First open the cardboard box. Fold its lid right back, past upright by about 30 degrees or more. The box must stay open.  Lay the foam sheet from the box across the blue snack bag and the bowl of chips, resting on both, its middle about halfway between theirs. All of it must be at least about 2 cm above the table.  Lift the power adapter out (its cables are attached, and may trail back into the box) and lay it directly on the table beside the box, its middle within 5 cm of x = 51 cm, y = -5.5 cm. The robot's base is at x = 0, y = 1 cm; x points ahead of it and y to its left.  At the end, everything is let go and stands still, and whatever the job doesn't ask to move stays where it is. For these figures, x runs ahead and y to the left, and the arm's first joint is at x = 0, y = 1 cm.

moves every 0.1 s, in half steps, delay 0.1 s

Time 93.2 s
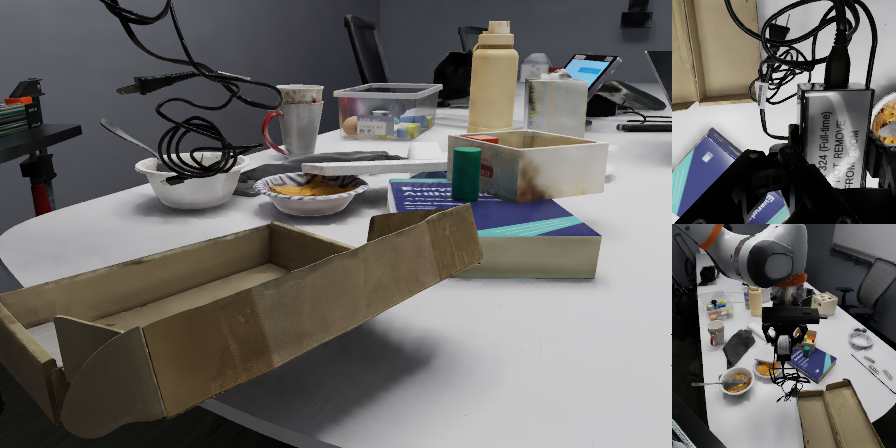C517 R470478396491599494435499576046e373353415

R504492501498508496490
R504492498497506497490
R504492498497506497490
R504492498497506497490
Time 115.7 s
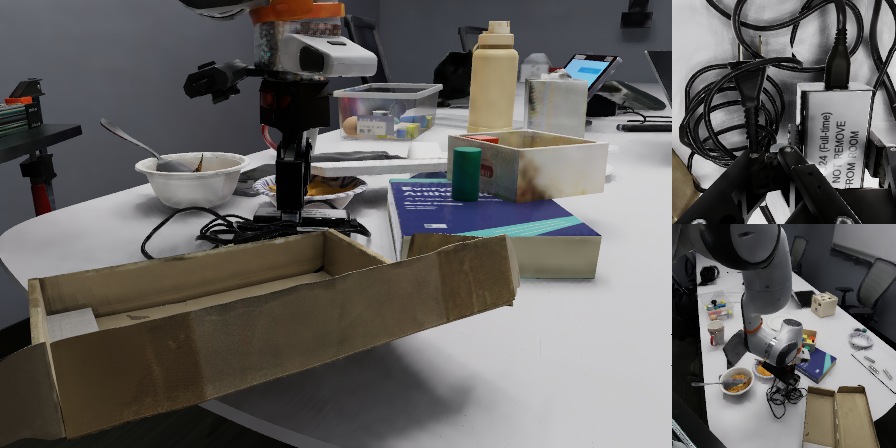C517 R487551406494600501501499600046e434388402

R514510499499500486490
R508510499499500489490
R503510500498500490490
R503510500499500492514
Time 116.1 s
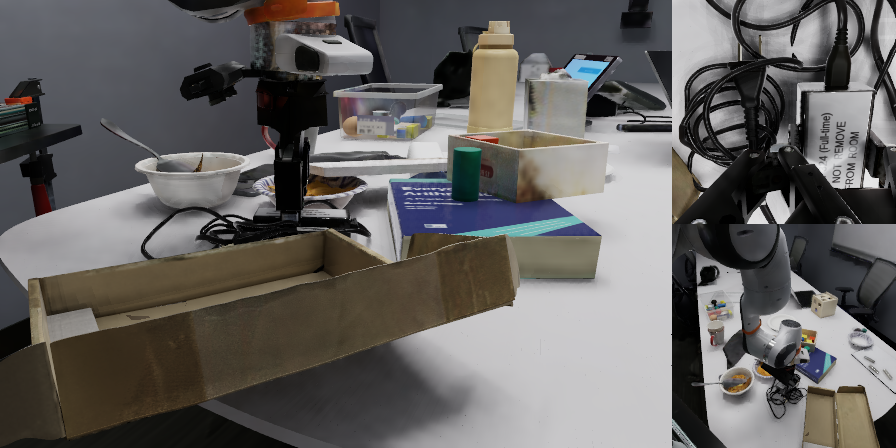C517 R488551406497600501501499600046e434388402

R503510500499500492512
R503510500498500493512
R507506498499500492505
R510500498498500493500
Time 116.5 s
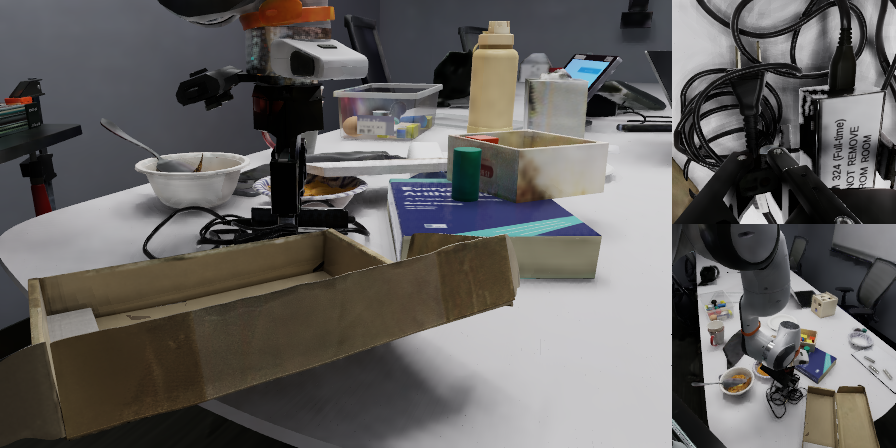C517 R487552406497600501501499600058e435388402

R510502498498500493500
R510502498498500493500
R510502498498500493500
R510502498498500493500
R510502498498500493500
R510502498498500493500
R510502498498500493500
R510502498498500493500
R510502498498500493500
R510502498498500493500
R510502498498500493500
R510502498498500493500
R510502498498500493500
R510502498498500493500
R510502498498500493500
R510502498498500493500
R510502498498500493500
R510502498498500493500
R510502498498500493500
R507494498498500493500
R506488499498500493500
R502482501498500493500
R500476503498500493500
R500452503498500493500
R500430503498500493500
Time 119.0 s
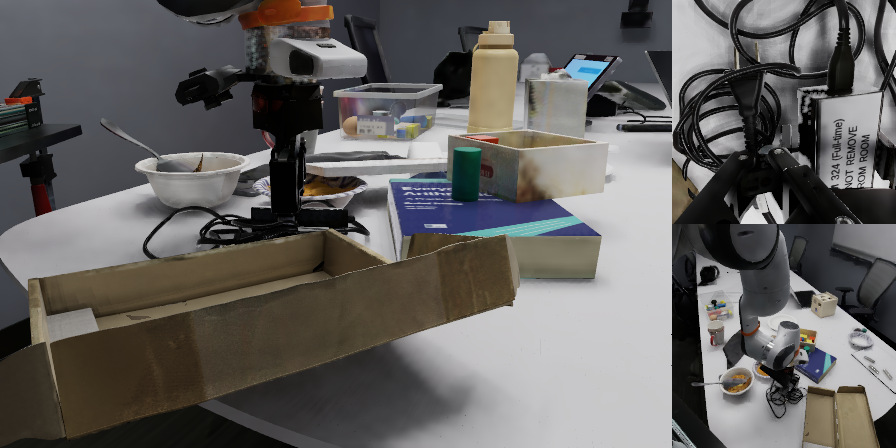C517 R487552406497600501501499600057e434388402

R503404497498500493500
R508382491498500493500
R514360467498502493500
R516348446499502492500
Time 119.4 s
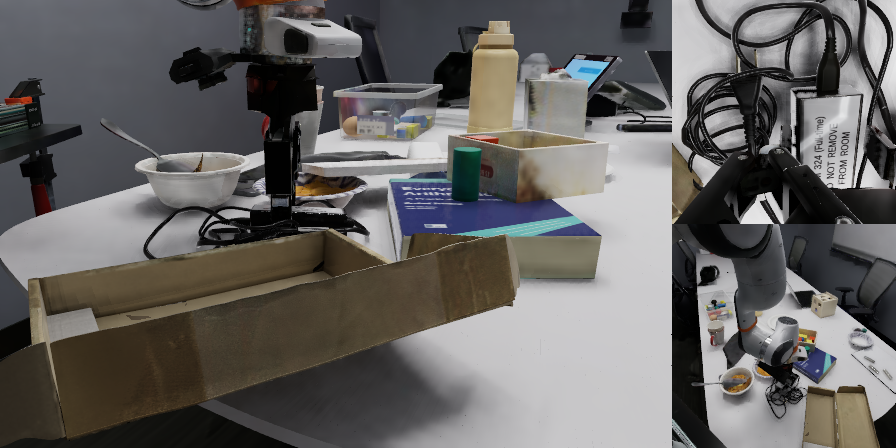C517 R485546407497600501500499600057e430383403

R516342425501502493500
R513342415501500493500
R511356421501498493500
R509368432499496492500
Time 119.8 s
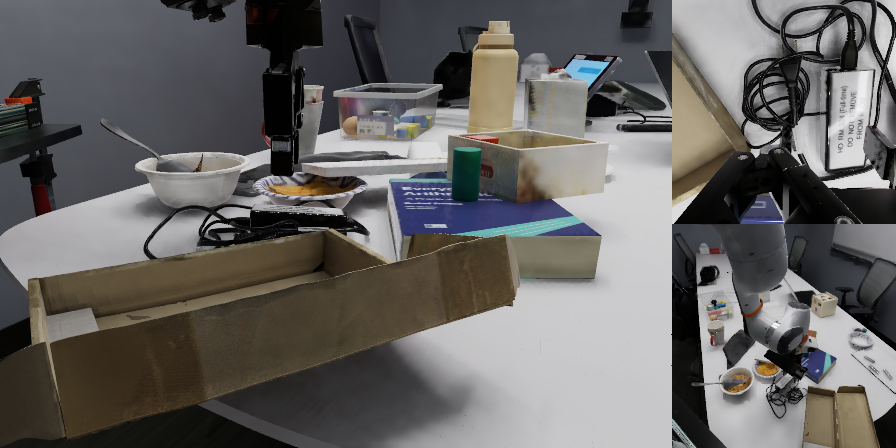C517 R487529397497600500502500600057e420372400

R506402461499496492500
R507430482502496491500
R505452497502498491500
R507462501502498491500
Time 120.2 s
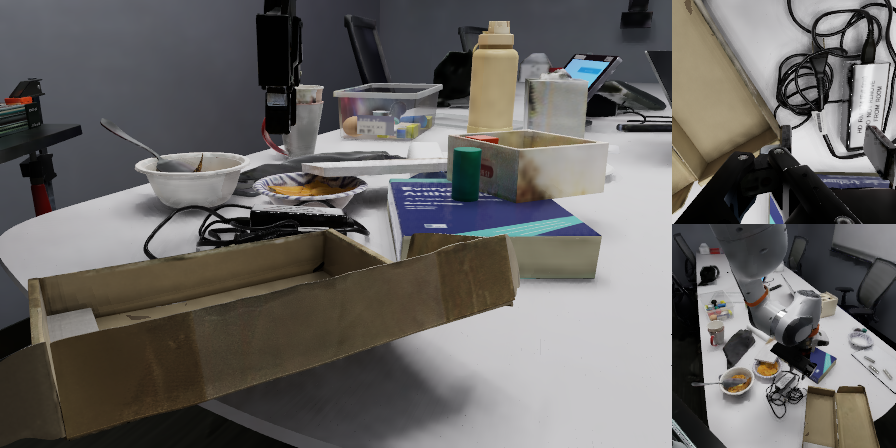C517 R487519390497600500502500600057e412367399

R510464498501498493500
R514462496502498491500
R512464495501498493500
R507474495499498494500
